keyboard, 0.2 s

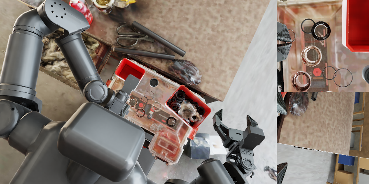R 368 878 55, 21 58 78, 97 -2 -25, 95. L -77 1037 65, -1 100 0, 85 1 -52, 2. Camera 1061, 0 99 14, 100 0 0

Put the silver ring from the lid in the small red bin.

L> d1 r38 w2 x2
